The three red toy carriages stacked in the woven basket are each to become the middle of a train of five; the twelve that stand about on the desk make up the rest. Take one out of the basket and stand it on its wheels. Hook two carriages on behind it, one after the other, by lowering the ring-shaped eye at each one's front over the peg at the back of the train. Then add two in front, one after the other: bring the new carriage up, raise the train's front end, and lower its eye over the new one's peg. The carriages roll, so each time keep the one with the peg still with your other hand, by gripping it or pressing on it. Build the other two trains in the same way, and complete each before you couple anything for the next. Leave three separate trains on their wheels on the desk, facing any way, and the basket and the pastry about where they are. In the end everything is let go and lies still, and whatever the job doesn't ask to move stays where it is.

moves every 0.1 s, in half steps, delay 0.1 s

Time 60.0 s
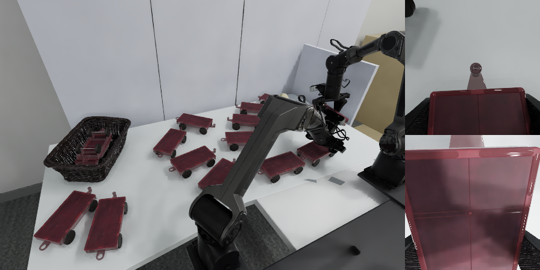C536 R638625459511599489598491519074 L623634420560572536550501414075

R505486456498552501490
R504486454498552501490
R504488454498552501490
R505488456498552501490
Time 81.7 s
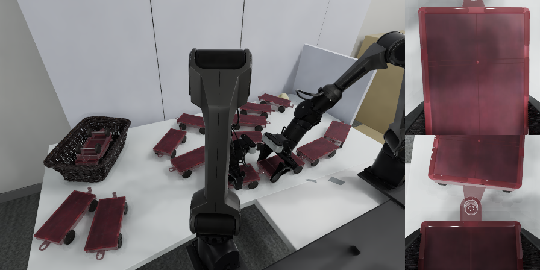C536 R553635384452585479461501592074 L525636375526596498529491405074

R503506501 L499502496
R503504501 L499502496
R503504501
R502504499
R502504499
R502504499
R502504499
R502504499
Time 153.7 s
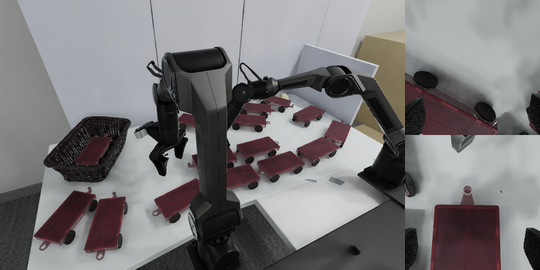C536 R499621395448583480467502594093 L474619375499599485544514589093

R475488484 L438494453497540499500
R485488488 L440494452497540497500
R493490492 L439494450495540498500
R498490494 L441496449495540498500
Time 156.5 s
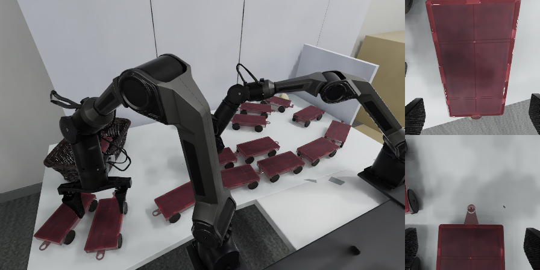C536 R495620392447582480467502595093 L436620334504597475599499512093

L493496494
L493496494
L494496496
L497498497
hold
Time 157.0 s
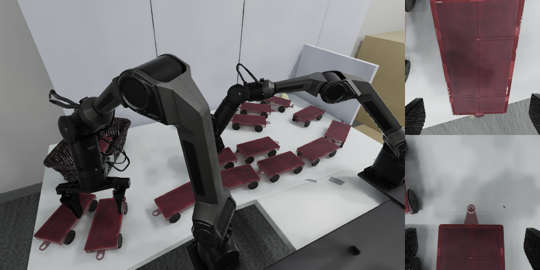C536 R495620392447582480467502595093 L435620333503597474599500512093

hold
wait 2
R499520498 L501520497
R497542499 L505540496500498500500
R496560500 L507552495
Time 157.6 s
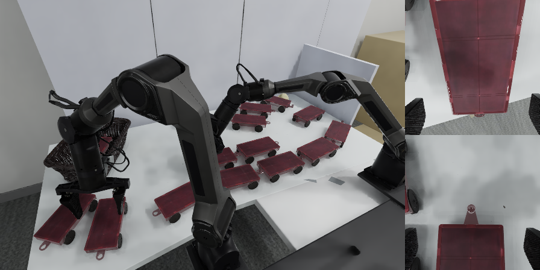C536 R495620392446582480468502595093 L435621333504596473599499511093

R497574499 L509554497
R499580498 L506550498
R501576497 L504550499
R500554500 L503548501
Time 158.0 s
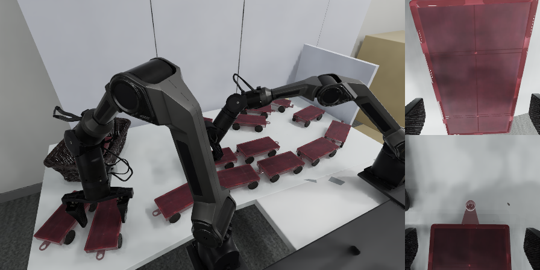C536 R495628392446582480467501595093 L436629332504596473599499511093

R500534500 L503544501
R503522501 L503530501
R503518501 L504516500
R503518501 L504508500
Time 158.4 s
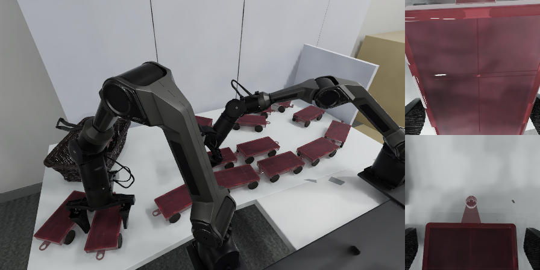C536 R495632392446582480467501594093 L436635332504596473599499512093

R503516501 L504506500
R503514501 L504504500503498501469
R503514501 L504502500503498501469
R501508502 L504498500502498499483
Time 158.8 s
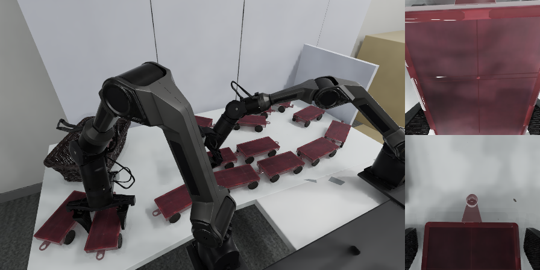C536 R495633392446582480467502595093 L436635332504596474599499511077

L503494501500498500489
L503476501500498500489
L503456501500498500489
R500496500499500503469 L501436502
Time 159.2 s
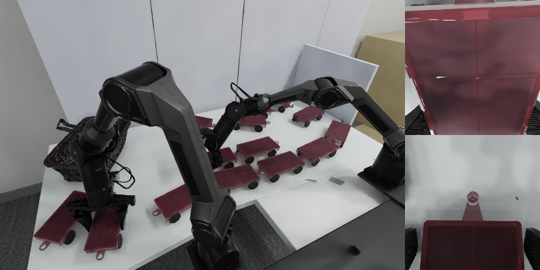C536 R495634392447582480467502595093 L437634331504596473599499512074

R500496500499500503469 L498422505
R500496500500500500482 L503424514503492501490
R500496500500500500489 L508430521503484501490
R500496500500500500489 L518452536504470500490
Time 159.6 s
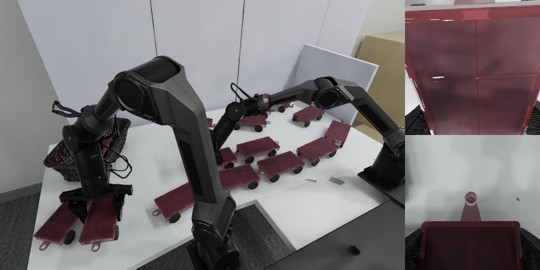C536 R495634392446582480467502594075 L437624332505596473599499514074

R501496502500500500489 L523472549504458500490
L528486558505452502490
L529490562506450504490
L529494562506448504490
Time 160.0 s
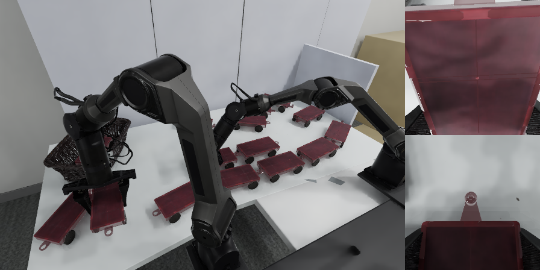C536 R495634392446582480467502594075 L440620338509596475593500536074

L529494560508448505490
L530496559508448505490
L530496559508448504490
L531494561507448502490
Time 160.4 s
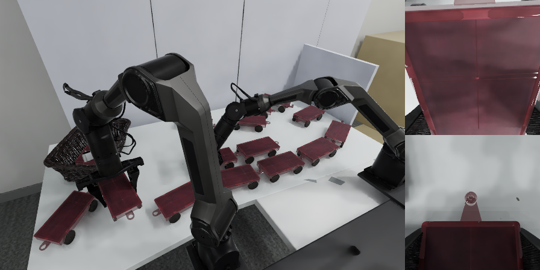C536 R495634392446582479467502594075 L444620346512597481580502561074

L531494561509448501490
L531492561508450499490
L531492561506450498490
L531492561506450498490
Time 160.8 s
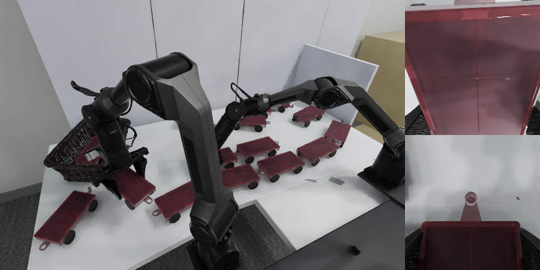C536 R495634392446582479467502594075 L449620355516598487559501581074

L533494560505448496490
L535494560502448495490
L533494560502448495490
L536494561502450493490
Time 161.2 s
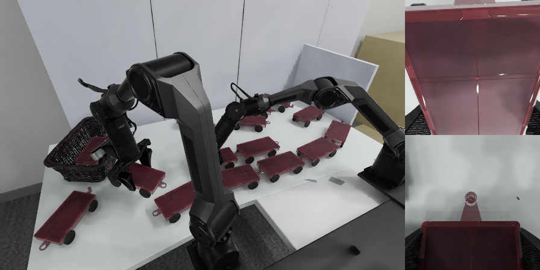C536 R495634392446582479467502594075 L454620363520598493534500594074

L537494561501450491490
L537494561499450492490
L537494561500448494490
L537492561500448496490
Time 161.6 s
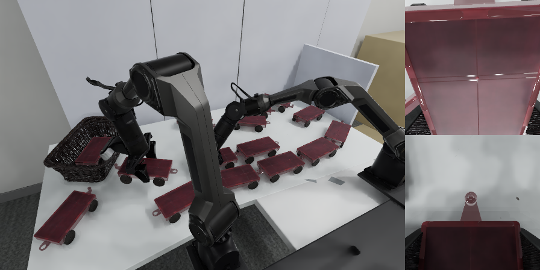C536 R495634392446582479467502594075 L460621372524597498507500600074

L537492559503450497490
L523494545504464500490
L519502540504470500490
L520508535504474500490
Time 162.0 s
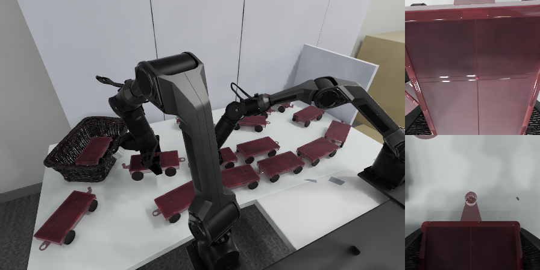C536 R495634392446582479467502594075 L465621379525597503482501598074

L519508529504478499490
L514514520504486499490
L509516514502492499490
L508518510
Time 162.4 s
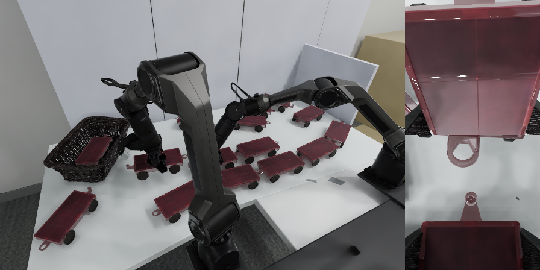C536 R495634392446582479467502594075 L466623382524597506472501596074

L508516510
L505516509
L505516509
L505514509
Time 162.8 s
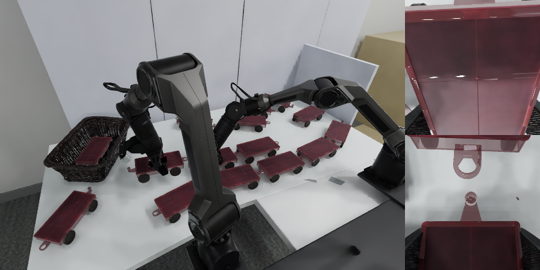C536 R495634392446582479467502594075 L467626382524597506471501596074

L507508506
L507502506
L507498508
L505498509
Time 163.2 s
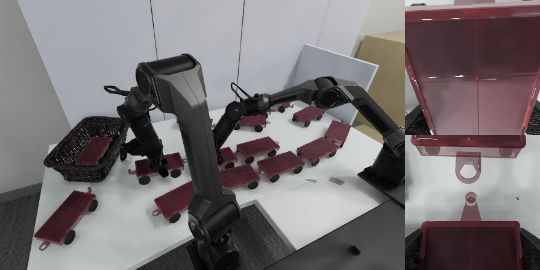C536 R495634392446582479467502594075 L467628382524597506470501595074

L505498509
L505498507
L501498504
hold
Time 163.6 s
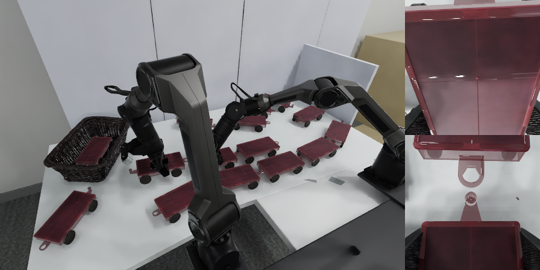C536 R495634392446582479467502594075 L467627383524597507470501595074

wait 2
L505504502
L510506503
L514510503
L513510501500498500490
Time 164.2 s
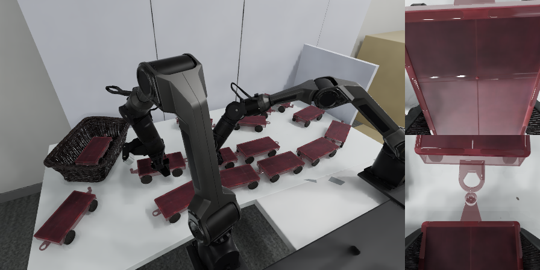C536 R495634392446582479467502594075 L468628383524597507471500596074

L509512501
L504514500
L500512500
L500510500
